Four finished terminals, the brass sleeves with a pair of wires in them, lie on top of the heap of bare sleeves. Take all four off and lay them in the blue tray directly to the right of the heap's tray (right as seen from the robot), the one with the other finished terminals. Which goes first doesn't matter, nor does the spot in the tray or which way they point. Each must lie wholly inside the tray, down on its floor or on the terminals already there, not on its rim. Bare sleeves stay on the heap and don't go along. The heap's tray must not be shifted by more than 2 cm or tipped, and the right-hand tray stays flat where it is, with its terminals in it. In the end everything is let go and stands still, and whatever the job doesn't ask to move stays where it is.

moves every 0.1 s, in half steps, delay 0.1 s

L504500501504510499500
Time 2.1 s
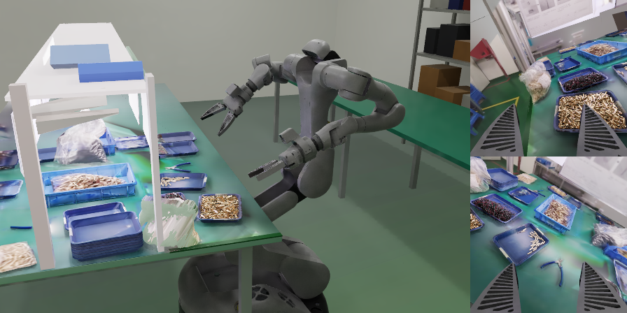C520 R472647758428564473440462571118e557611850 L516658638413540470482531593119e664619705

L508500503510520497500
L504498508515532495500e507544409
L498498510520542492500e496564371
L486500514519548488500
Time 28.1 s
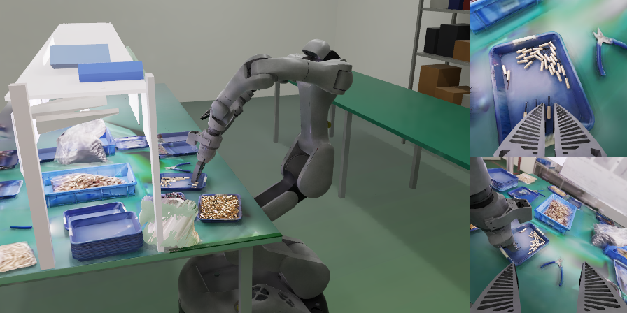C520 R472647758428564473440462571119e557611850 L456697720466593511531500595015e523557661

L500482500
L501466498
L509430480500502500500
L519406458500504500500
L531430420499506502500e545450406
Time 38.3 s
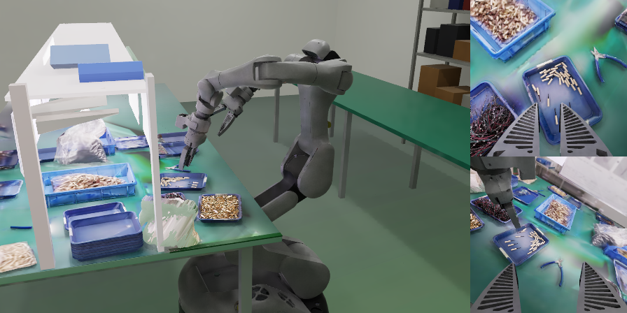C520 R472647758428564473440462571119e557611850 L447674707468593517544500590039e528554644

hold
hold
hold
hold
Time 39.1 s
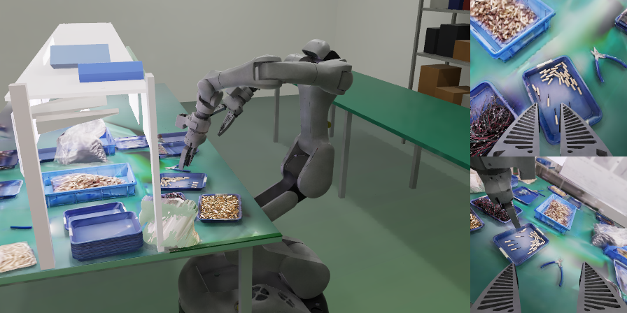C520 R472647758428564473440462571119e557611850 L448674707468593517544499590039e528554644

done
